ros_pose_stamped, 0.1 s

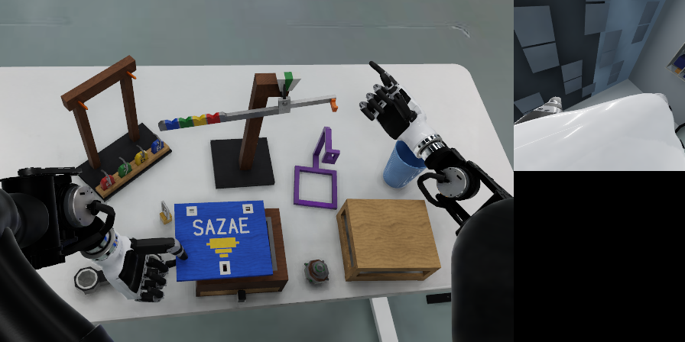R 614 -150 196, 55 45 71, 81 -9 -58, 94, tips -44 97 190, -35 204 195, -49 123 148, -68 130 137, -88 137 128. L 309 200 60, 29 -92 -28, -10 27 -96, 6, tips 36 119 188, 39 164 199, 43 125 148, 65 130 140, 85 134 133. Camera 21 201 850, 50 -15 -86, -7 -99 13
right_pose: {position: {x: 0.6145, y: -0.1499, z: 0.1959}, orientation: {x: -0.380, y: 0.051, z: -0.634, w: 0.671}}
right_gripper: {position: 0.0940}
right_thumb: {thumb_x: -0.0441, thumb_y: 0.0969, thumb_z: 0.1900}
right_index: {index_x: -0.0347, index_y: 0.2041, index_z: 0.1951}
right_middle: {middle_x: -0.0492, middle_y: 0.1234, middle_z: 0.1484}
right_ring: {ring_x: -0.0682, ring_y: 0.1298, ring_z: 0.1375}
right_little: {little_x: -0.0875, little_y: 0.1368, little_z: 0.1281}
left_pose: {position: {x: 0.3094, y: 0.1997, z: 0.0602}, orientation: {x: -0.128, y: 0.791, z: -0.592, w: 0.085}}
left_gripper: {position: 0.0065}
left_thumb: {thumb_x: 0.0365, thumb_y: 0.1190, thumb_z: 0.1884}
left_index: {index_x: 0.0390, index_y: 0.1635, index_z: 0.1985}
left_middle: {middle_x: 0.0433, middle_y: 0.1251, middle_z: 0.1477}
left_ring: {ring_x: 0.0645, ring_y: 0.1300, ring_z: 0.1403}
left_little: {little_x: 0.0855, little_y: 0.1342, little_z: 0.1329}

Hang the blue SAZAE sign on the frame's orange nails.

left_pose: {position: {x: 0.3131, y: 0.1998, z: 0.0775}, orientation: {x: -0.128, y: 0.789, z: -0.594, w: 0.091}}
left_gripper: {position: 0.0000}
left_thumb: {thumb_x: 0.0364, thumb_y: 0.1182, thumb_z: 0.1885}
